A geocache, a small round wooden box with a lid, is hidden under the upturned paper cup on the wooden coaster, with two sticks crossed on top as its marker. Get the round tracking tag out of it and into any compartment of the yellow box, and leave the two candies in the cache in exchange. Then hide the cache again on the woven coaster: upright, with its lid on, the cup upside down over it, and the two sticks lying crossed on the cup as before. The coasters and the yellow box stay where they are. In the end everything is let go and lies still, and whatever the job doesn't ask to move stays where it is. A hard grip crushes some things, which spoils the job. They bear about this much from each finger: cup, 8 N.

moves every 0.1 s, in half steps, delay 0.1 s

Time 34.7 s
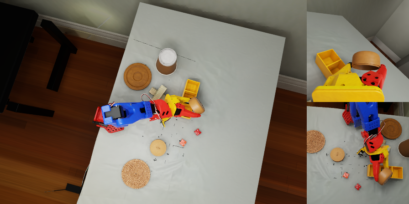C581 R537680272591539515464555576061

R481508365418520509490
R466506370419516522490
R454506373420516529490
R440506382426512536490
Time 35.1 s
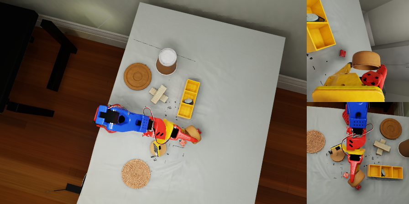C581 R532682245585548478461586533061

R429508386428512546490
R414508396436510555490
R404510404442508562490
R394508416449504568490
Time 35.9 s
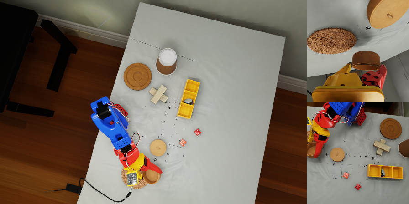C581 R493687211531565431405518474061

R429526485494500540490
R460532496499500523490
R485528497499504504490
R496524499
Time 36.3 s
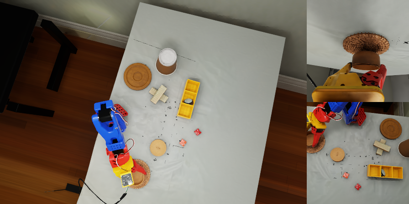C581 R482692208516568428404493472061

R494520501
R494510501
R494504499
R496502499
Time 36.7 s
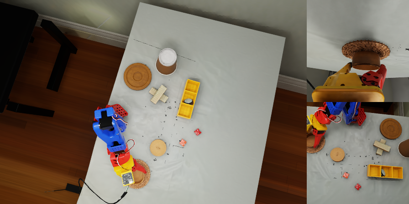C581 R481695209515569429404493472061

R495500497
R496500499
R496500499
R496500499
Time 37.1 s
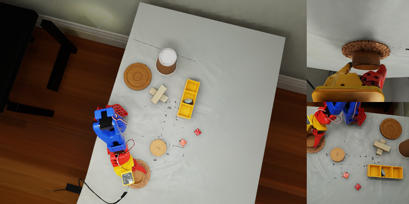C581 R481695208515568429404493472061

hold
hold
hold
hold
R500500500500500502514
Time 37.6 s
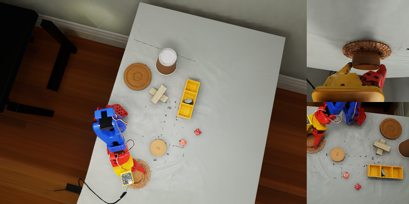C581 R481695208515568428404493473061

R500498498500500500512
R500500500500500500509
hold
hold
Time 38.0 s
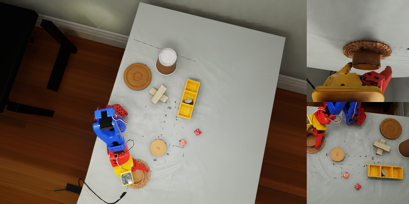C581 R481695208515568428404493473071

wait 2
R497488497
R494476493498504500500
R501458494498502498500
R510446498500498498500
R551460508520482496493
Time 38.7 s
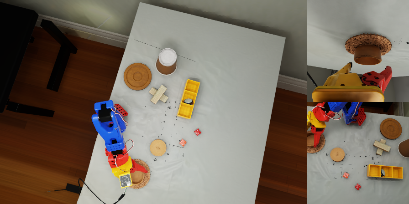C581 R480691208513570430404493474071

R586480520538470498493
R608502538550462504487
R613520551554460513490
R609528569554458521486
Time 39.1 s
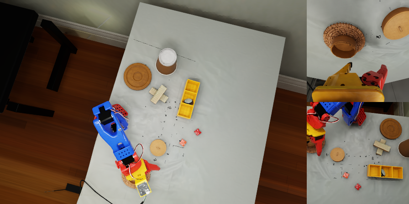C581 R497688213524587456412501453060

R600526577545462527490
R579522573535468527489
R561518567526474527493
R542512550517482521494
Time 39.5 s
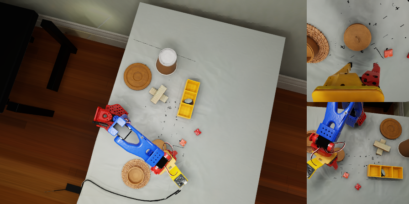C581 R515693227512599490425503434045

R528508535509488512500
R514504519504494507500
R506502511
R501500506
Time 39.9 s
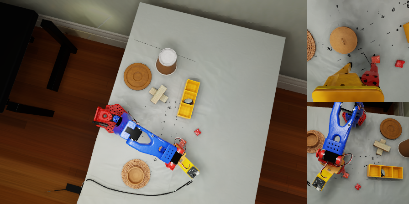C581 R519694233505600497430501429041

R503500505
R503500505
R503500505
hold
hold
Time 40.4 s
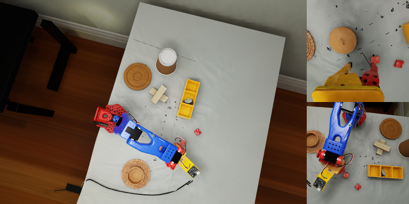C581 R520694233505600497430501429041

hold
hold
R515500511500494500500
R529502520500488500500
R539512530500484498500
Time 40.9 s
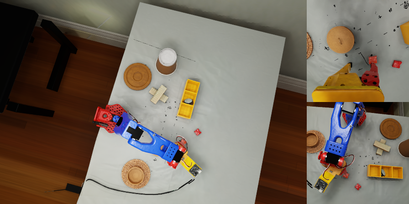C581 R522694235505600498432501427041

R542522536500484500500
R525530523500490500500
R508534507
R501520504500498500488
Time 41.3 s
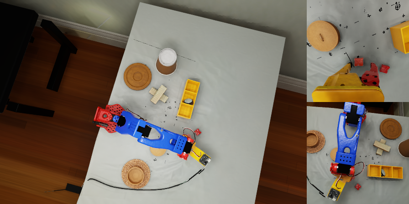C581 R528699240504600498439501421041

R502506510500496502488
R504502507500496502473
R500502502500498502479
R502500500500500498487
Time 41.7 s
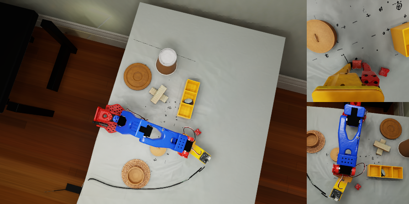C581 R529701241504600499440501420021

R502500500500500498491
R500500500500500500491
R500500500500500500491
hold
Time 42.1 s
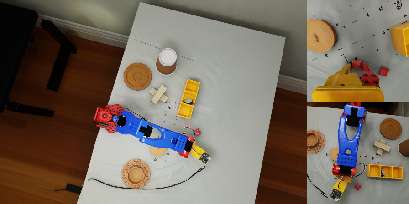C581 R529701241504600499440501420020

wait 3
R499482496
R500464492500502498490
R485454466499516496490
R465454444499530496490
R442464418497546497490
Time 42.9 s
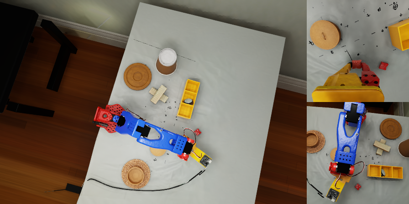C581 R527694238505600498436502424020

R425476410497554497490
R410484415497560497490
R402486425497560497490
R394486437498560498490
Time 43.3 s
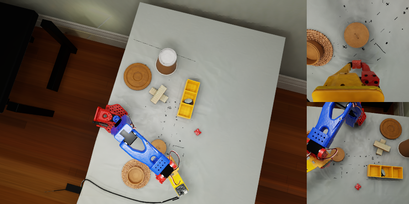C581 R511689222504600496412502452020

R395486447498560498490
R404492461496554499490
R415498475496546499490
R444516487498530498490
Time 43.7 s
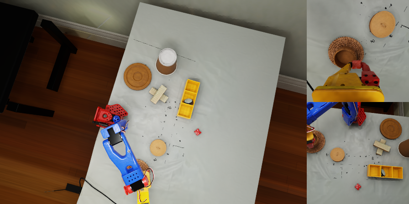C581 R491688213503600493401502489020

R466532495500518500490
R484536501502508502490
R490532502
R494518501
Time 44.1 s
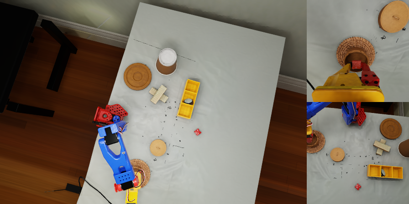C581 R486693212503600491400503499020

R494506499
R496502499500502500514
R494502499500502500508
R496502499500502500505
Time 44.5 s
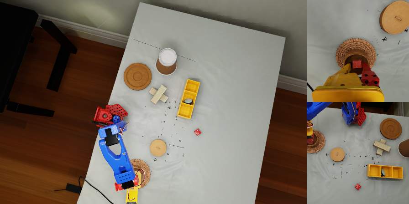C581 R485694212503600492400503499025

R496502499
R496502499
hold
hold
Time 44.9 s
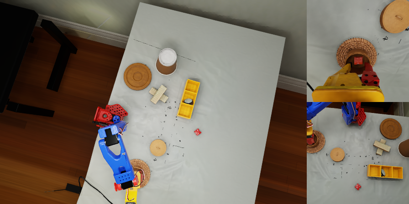C581 R485694212503600492400503500028

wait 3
R500480500
R502458500498498500500
R527456500496472499500
R548462504494448499500
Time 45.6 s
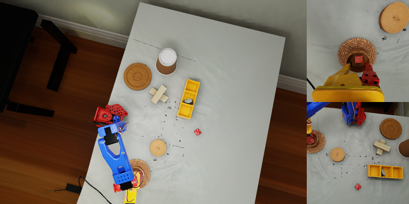C581 R485691212502600492400502499028

R572482513492424500500
R585496516488414501500
R588506528490410500507
R587510534490410500507
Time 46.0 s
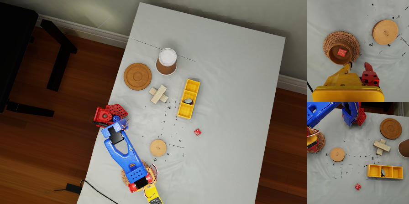C581 R498688215506599490414500449029

R583512545490410500508
R583512552490410500500
R578510559490412500505
R575510564489412498500
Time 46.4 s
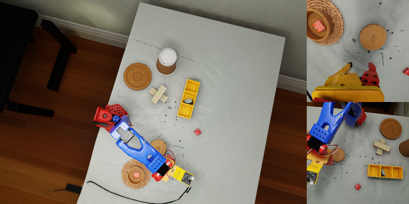C581 R515691224512599490462495408037

R560508561489424498500
R549508557491436498500
R536504541493454497500
R525500529495468497500
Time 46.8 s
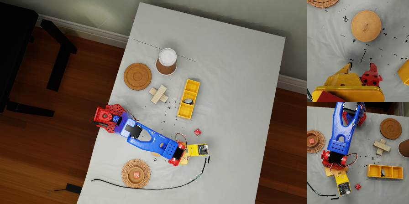C581 R525693235517598492511490401040

R516498515498484498500
R510498508500492498500
R505496505
R503498505
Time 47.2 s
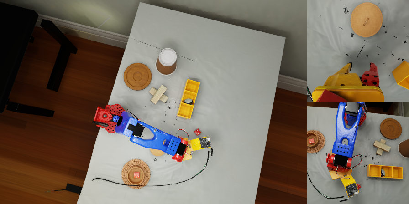C581 R527694237519598492520488403040

R503498505
R503498505
R503498503
hold
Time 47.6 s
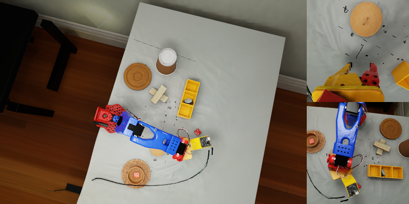C581 R528694237519598492521488403040

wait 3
R510500508500498502500
R520502516503496503500
R539504528502490502500
R547506539502484502500
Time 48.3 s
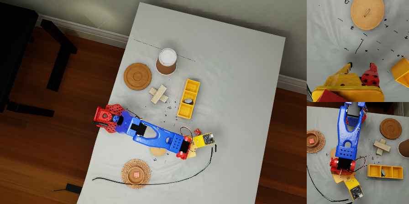C581 R532693239521598492526487404040

R548508541502484500500
R543510538502488502500
R531518530502492502500
R521524522500494500500
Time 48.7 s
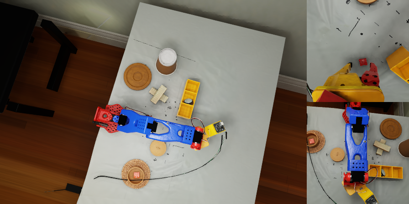C581 R541695247521598496538488408040

R508528509
R503530503
R497516505500502502492
R494504510500500500492
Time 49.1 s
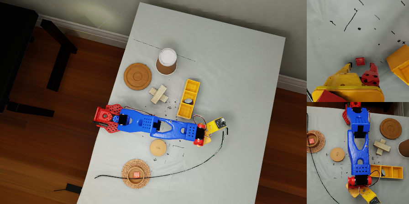C581 R543700250520598497540488409039

R495500507500502500472
R500498502500504500477
R500500500500502500486
R500498500500502500491
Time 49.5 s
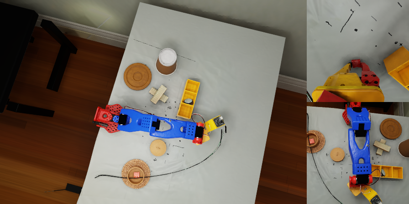C581 R542700251520598497541489410019

R500500500500502500491
R500500498500502500491
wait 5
R499484496500502500490
R498468490500506500490
R481466461500516502490
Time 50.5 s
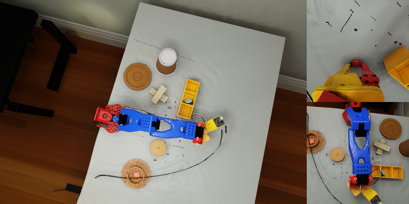C581 R542699251520598497540489409019

R468470435501526504490
R445480407501540504490
R431484396500548502490
R417486397501552504490
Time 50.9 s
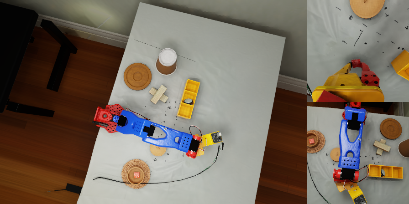C581 R534693238516599494521491403019

R408484407501552504490
R397486420503554505490
R389484430505554505490
R382484446505556505490
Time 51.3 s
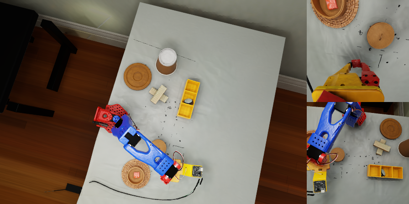C581 R515690220510599491483493402019

R379484459505558503490
R392488474505552503490
R403492486505546503490
R433512494502530502490
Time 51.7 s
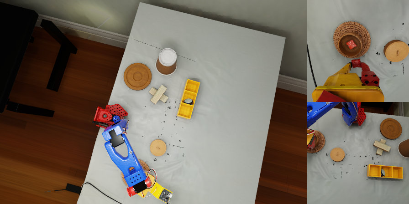C581 R493687212505599490447494415019

R460530496500518500490
R482536500502508500490
R490534500
R495522503
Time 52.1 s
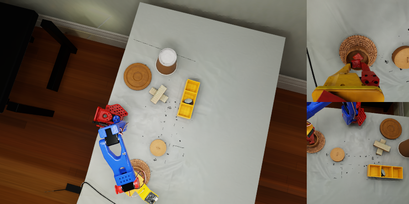C581 R486692211503599491437495422019

R495510503
R496504499502502500514
R494502499502502502507
R494502499
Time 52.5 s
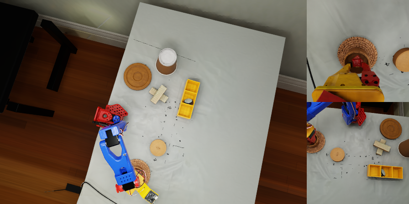C581 R486694212503600492437495422024

R496502501
hold
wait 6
R500484498
R500466498498498498500
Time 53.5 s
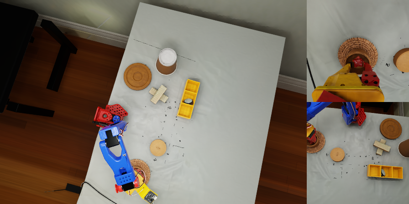C581 R485694212502600492437496423026

R512468508496498499507
R526474517495498497507
R541486530493492495520
R552494540492488493516
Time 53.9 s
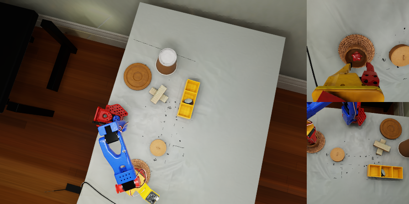C581 R488689214504599490438495422034

R549502549494486493525
R547504549492488491517
R536506545494490493520
R529508539494490493512
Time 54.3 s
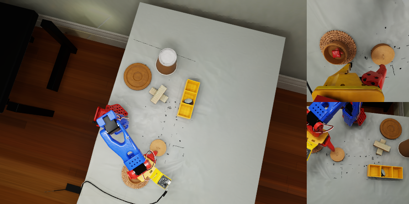C581 R497689223509599487443495418063

R518514527497492495510
R512518518500494498505
R506510509
R503502505
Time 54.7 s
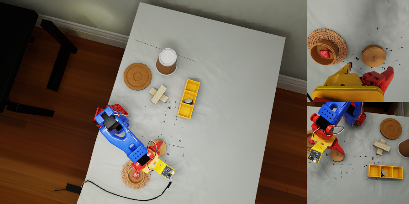C581 R500692227512598486446495416075

R503500503
R503500503
R503500503
R503500503
hold
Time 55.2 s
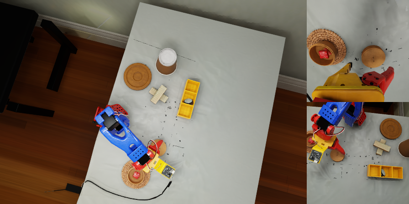C581 R500692228512598486446495416075

hold
hold
R510504510500492498500
R518508519500486500500
R514526515500488500500
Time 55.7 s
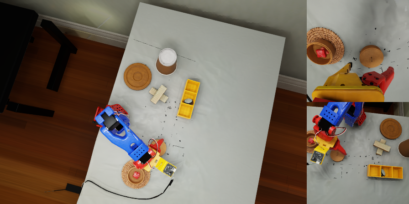C581 R501692229513598486449495414075

R508542507500494500500
R499542506
R497532505
R501516506500496502495
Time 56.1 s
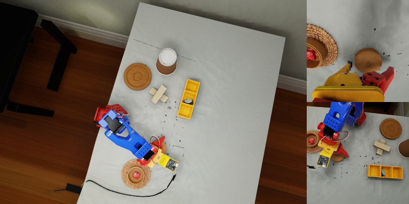C581 R503699230515598486453495412075

R504504509500494500495
R504500507500494500489
R501500504500498502489
R500498500500500500489
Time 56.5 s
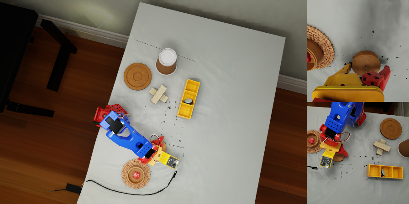C581 R503701232514598487455495411066

R500498500500500500489
R500500500500500500489
R500500500500500500495
R500498498500500500495
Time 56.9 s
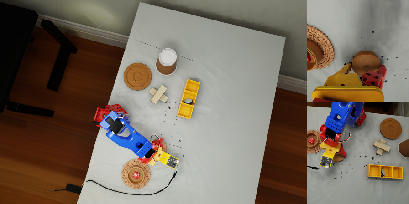C581 R504701232514598487455495411060

R500500498500500500495
R502500500500500500505
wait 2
R498486500
R498470498
R491448477498514498500
